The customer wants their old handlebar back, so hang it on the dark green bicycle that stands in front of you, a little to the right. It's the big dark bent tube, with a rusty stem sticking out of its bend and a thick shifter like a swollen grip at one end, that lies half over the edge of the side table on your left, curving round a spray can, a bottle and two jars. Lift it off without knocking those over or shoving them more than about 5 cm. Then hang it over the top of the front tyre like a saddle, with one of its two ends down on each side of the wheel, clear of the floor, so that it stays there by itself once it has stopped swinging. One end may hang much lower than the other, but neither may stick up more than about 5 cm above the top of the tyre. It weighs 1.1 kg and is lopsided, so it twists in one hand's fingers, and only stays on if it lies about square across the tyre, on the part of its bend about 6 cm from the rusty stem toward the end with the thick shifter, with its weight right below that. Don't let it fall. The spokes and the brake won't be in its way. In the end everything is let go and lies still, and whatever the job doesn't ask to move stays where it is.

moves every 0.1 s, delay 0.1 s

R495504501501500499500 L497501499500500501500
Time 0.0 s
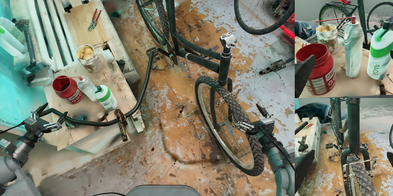C568 R584694315477530593597499524101e589700160 L390694322540524589591498459100e402710184

R490507501502500498500 L495502499501500503500
R478516501504499496500e498492489 L489505497501500506500
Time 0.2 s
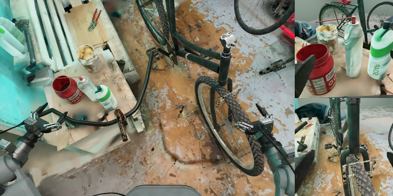C568 R583694316477529593597498524101e589700160 L390694322540524589591499459100e402710184

R470522502506498494500e495492488 L484507496501500508500e490488489
R456533502507497493493 L477509495502499512495e488486487
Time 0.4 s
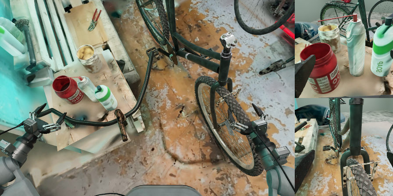C568 R579697316478525594597492524101e588699158 L387694321539525589591504459100e401708183

R449538504509497491493 L474513494502499514495
R444541504509496491491 L473515494502499515493
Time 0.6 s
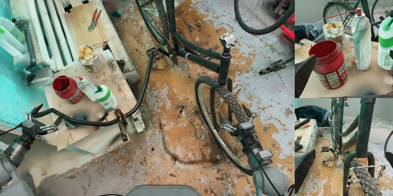C568 R570703317479520596595483525097e585699156 L383696320536527590590514460098e399706180

R444540506510496491494 L472515494502499516495
R445539508511497490492 L472516495502499516494
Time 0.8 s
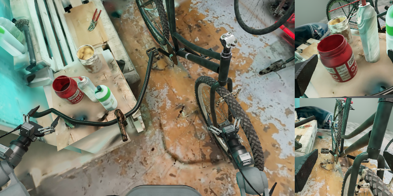C568 R559711318478514597593472525092e582701156 L377699319532529590588526461094e398705179

R445539508511497490494 L472517495503499516500
R444538509512496489492 L473519496503499517494
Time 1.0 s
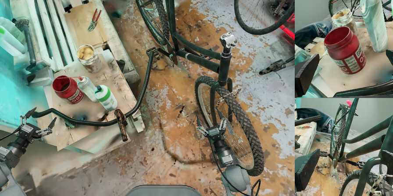C568 R548718319477507597589462524088e577705159 L371702318528531591584538461091e398704178

R445538510512496488494e490522526 L473521496503498518495
R445537512512497487491e494523532 L474524497503499519493
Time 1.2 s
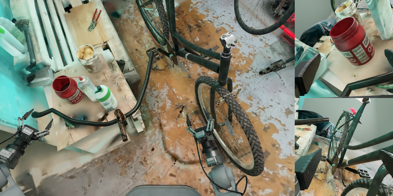C568 R537724321475499597585451521083e573709163 L365706318522532592578550463087e398703177

R443536512513496486493 L475527497503499519495
R443534514515495486490 L476529498503499520492
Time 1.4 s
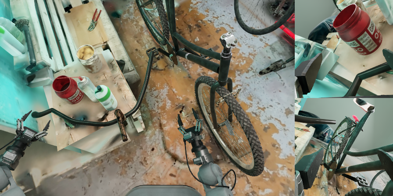C568 R526731323473491596578440517078e572714169 L359710317517533593570563465083e399703176

R446534516515496485493 L477532499503499520494
R449530518515496484490e497520554 L479534500504499521492
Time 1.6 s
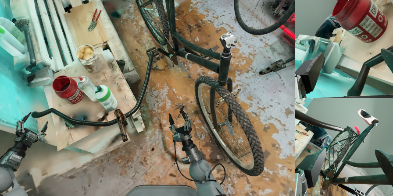C568 R515737326468483593571430511072e567719178 L354716317511533594559574467079e400704175

R449527518515496483493e503516560 L480536502504499521494
R452522519515496482490 L484536504504499520492
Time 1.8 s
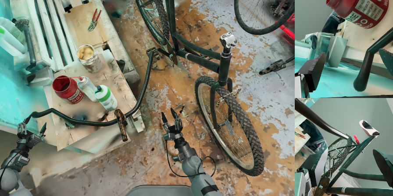C568 R505742329464475590562421503067e566723188 L349723317504532595545584470074e402706175

R455519519515496484493 L486535505504499520494
R464513518513496486491e496505553 L490533505504500517493e504504502
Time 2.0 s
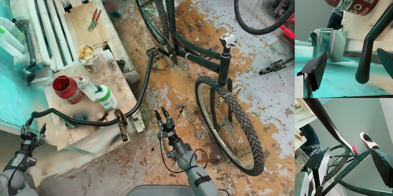C568 R495745332458469585551414495061e564725199 L345730318499529596530591472070e405708177

R471511517511497487494e501501549 L492530506504500515500e496497499
R477507512510497489494 L494529503501500513500
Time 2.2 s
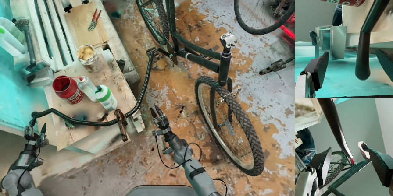C568 R488747336453466582543411487056e563726209 L342735319495525597518595476066e406709177

R482505510507498491500 L497526502500500509500
R489503508505499494500 L497514503501499505500e490492497
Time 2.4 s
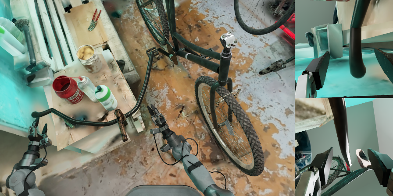C568 R484748338449464578537409482053e563726216 L341740320493524597509597476064e405709177

R493501505504499497500e504497519 L499510502501499503500e485488494
R496502502e506498513 L501508499
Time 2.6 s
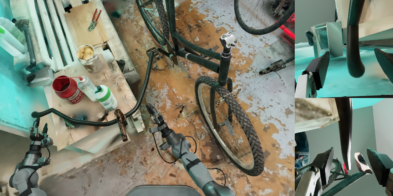C568 R482748340448463577534408478052e562726219 L340742321491522597506597478064e404708177

R497502500 L502507498
hold
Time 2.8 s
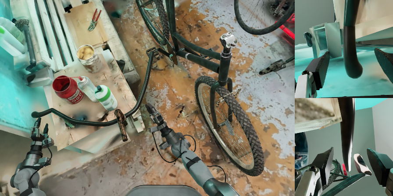C568 R481749340447462576533408478052e563725222 L340743320491523597505597478064e402706176

hold
hold
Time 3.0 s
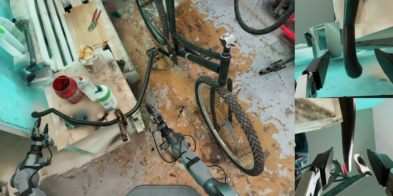C568 R481749340447462576533408478052e563725222 L340744320491523597505597478064e402706176

R495497506 L498503507
R491494512 L496503515
R485490519500500500495 L494503524500500500494e482496518
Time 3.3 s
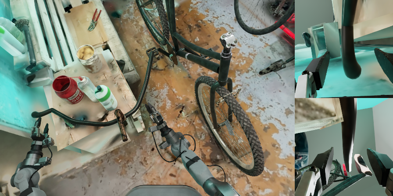C568 R480748341447462576533408478052e562725223 L340744322491523597505597477064e401706178

R482489523499500500495e494496524 L494505529500500500494e479495522
R483489523500500500495e495495525 L496507528500501500494
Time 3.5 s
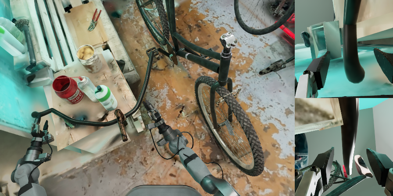C568 R477746345447463576533408478049e560725226 L338745327490523597505597477061e398706181

R482490518 L497507526
R488495513 L497504519
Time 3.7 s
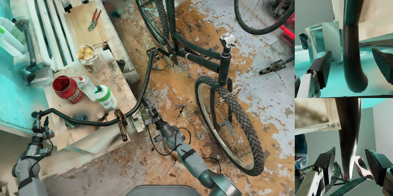C568 R474744350447462576533408478047e559724231 L337746332491523597504597477058e395706186

R492497509 L499502513
R496500504499500500460e503497508 L499501506500500500460e493495503
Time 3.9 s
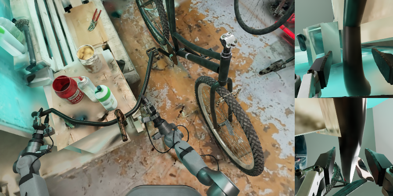C568 R472743352447462576533408478046e558724234 L337747336491523597505597477057e394706189

R498500501499500500460e505498506 L500500502500500500460e493495500
R498500498500499499466 L500501500500500500460
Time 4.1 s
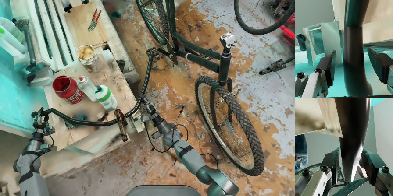C568 R472743353448463577533408478029e558723235 L337747337491523597505597478036e393705190

R498499499500499500478 L501500500500500500473
R498499500500499500478 L500499501500500500474
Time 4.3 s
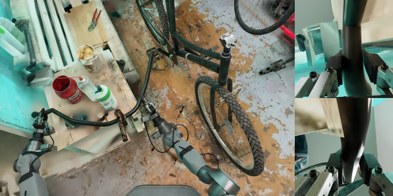C568 R471743353447463577533408478024e559723235 L337747336491523597504597477027e393705190

R498499500500499500478 L500499501500500500474
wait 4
R500497499 L502496499
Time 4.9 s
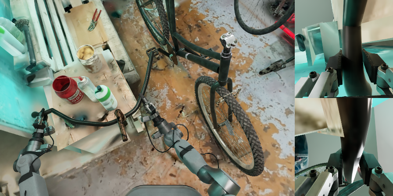C568 R471743353447463576533408479024e559723235 L337747336491523597504597477027e393705190

R502495499499500501490 L503493498498500500490
R505489498496500501490 L507486495496499500490
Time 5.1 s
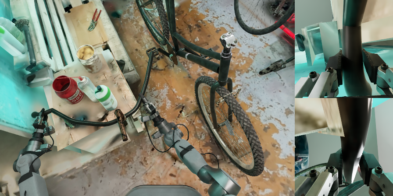C568 R471743353446464576533408480024e560723235 L337747336491525596505597476027e393705189

R508482498495499501490e528498491 L511479494495499500490
R513471497493498500490e539495489 L516472490494499499490
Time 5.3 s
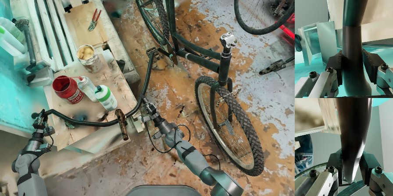C568 R473743353446469578532407485024e563723233 L338746334490530595505595471027e393704186

R514465497491497499490 L518470486492498498490
R516460494491497499490 L521471482491497497490
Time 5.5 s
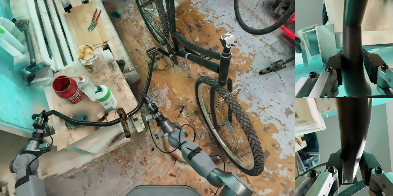C568 R475740353443476579530405493023e572722231 L341743331489537592508593464027e393702182

R517460493491497498490 L522474480491497497490e497485478
R518460492490497496490 L524480477490498495490e497485479
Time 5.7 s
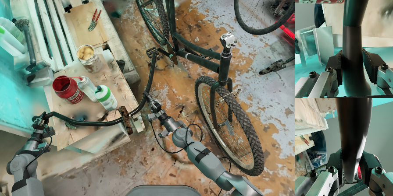C568 R479734352441485579527404502023e580720228 L346740327487545588512589456027e393700177

R518460491490497496490 L525484475489498494490
R518458488490497495490 L526486472490497494490
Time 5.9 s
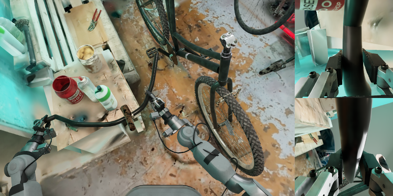C568 R483729350439495579522403512023e588717226 L351738321488554583517584448027e393697173

R519458486490497494490 L527489468490497493490
R513463488494498496490 L521491476493498494490
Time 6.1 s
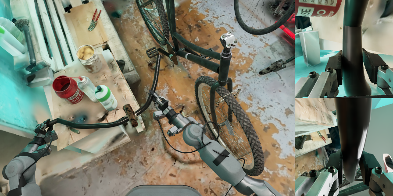C568 R487724348437507577516404522024e595713225 L356737314489562578523578441027e393695170

R507469493497499498490 L513492485496499497490
R503480497 L506496492
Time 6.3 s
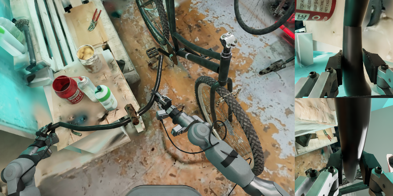C568 R490720346437513576512405527024e600710224 L360736310491566575527574438027e394694168

R500484499 L503496499
R499488501 L501497501
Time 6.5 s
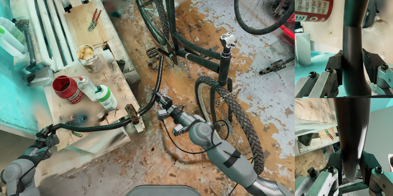C568 R491718345436515576511405528024e601709224 L361736308491567574528573437027e394693167

R499489501 L501498500
R499490501 L501498501
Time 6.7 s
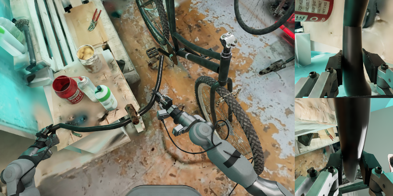C568 R491718345436515576511405528024e601709224 L361736308491567574528573437027e394693167

R499490501 L501498501
R499491501 L500498501
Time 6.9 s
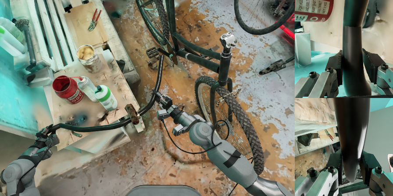C568 R491717345436515576511405528024e601709224 L361736308491567574528573437027e394693167

R499493500
R499496500
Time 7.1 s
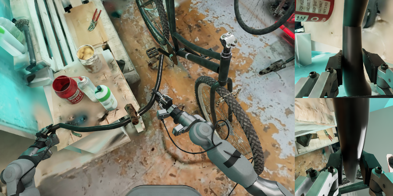C568 R490716345436514576512405528024e601709224 L361735308491567574528573438027e394693167

R500498501
hold
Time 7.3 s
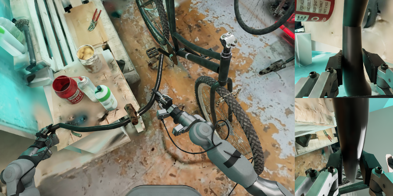C568 R490716345436513576512405527024e601709224 L361735308491567574528573438027e394693167

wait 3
R502496497499499499490 L505500494498500498490
R505493495497499497490 L509501488496499497490
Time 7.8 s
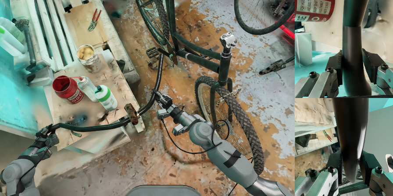C568 R490715345436514576513405528024e602709225 L361735308491567574528573437027e394693166

R511486488493498494490 L517500477493498495490
R515480482491498492490 L524500468491498493490
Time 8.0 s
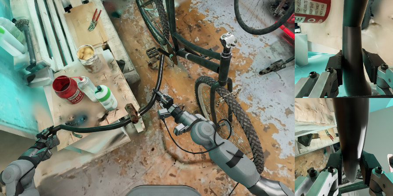C568 R492714344436518575510406532024e604707225 L364736305493570571531569434027e394692165

R519472476490497490490 L530497461490498491490
R521470473489497490490 L534498455488498490490
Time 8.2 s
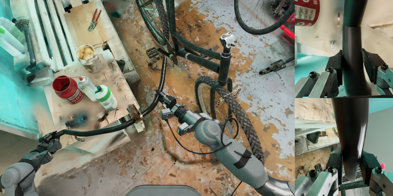C568 R496710340437528572503408539024e609702226 L370736297497576565536562430027e396690162

R523469471490498489490 L536497455489499490490
R523471470490499489490 L537498455489499490490
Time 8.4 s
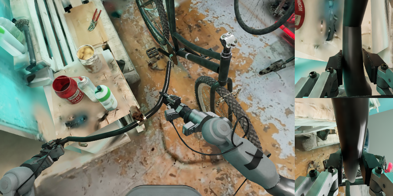C568 R501704335438539568496412547024e614697228 L378736287502581558541552425027e398688158

R525472470490499489490 L540500456489499490490e505474476
R527473470490499489490 L541500459490500490490e502468476
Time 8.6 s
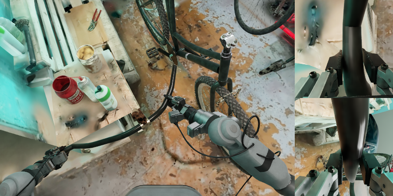C568 R506698329441549564489417554024e618690230 L386737278508586551546542422027e400685154

R530476469490501489490 L544502460490502490490
R532477469491502488490e513473508 L545504462490502490490
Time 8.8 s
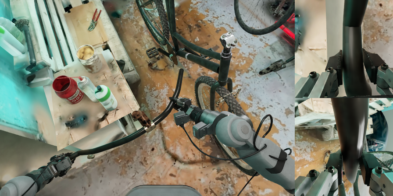C568 R512693323446559560483422560024e622684232 L395737270515588545548533419027e401679149

R537480471491503488490e515470504 L550506467490503489490e495469487
R541481473491504489490 L553508472491504489490e487465491
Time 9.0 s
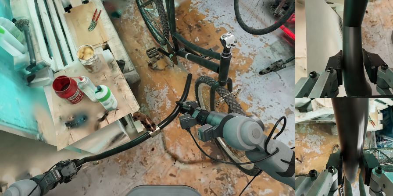C568 R518688317452567557477428566024e625678234 L404738262523590538549524416027e402675146

R545488474491505489490 L556513476490506489490
R547491477492506489490 L557516482491506489490
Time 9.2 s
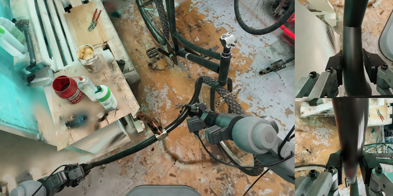C568 R527684311459574553474434570024e628671233 L415740257531590532548514413027e399669145

R549496482493507490490e520452472 L558519491493506489490e475496518
R550498487493508491490e518450466 L558521497494507490490e470502527
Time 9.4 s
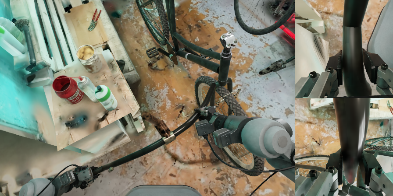C568 R535682307466579551471439574024e632663229 L426744254538589525545506411027e395668147

R551506490493508491490 L558525500494507490490
R549509495494508492490 L556526505495507491490
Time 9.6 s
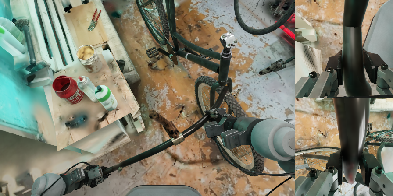C568 R545681304474583550471444578024e635654222 L438748254545587519541499409027e389669153

R548513499494508492490 L554527509495506492490
R547515502494507493490 L554528511496505492490
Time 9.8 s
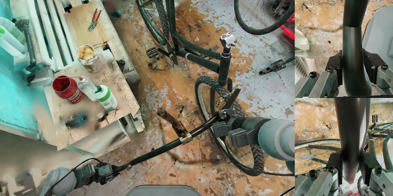C568 R554683304481585549471448580024e637648216 L448754256551585515537494407027e384674161

R546518505494506494490 L553530513497505493490
R546521508494506494490 L552531515496505493490
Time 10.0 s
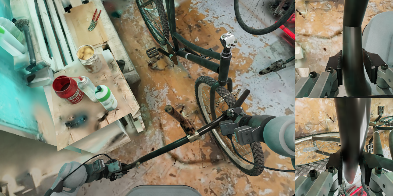C568 R562685305486587547471451582024e637644212 L459760258555583511533490406027e382682170

R545523511494506495490 L551531517497504494490
R545523513494506495490 L551531519497503494490
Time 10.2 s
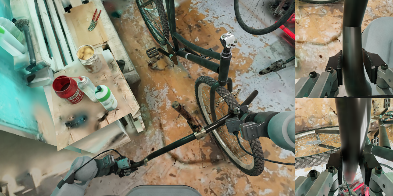C568 R569689307491589545471454584024e637642210 L468767261559581507530486406027e384690178

R547525515494506496490 L551530520497503494490
R547527516495505496490 L549530521497502495490
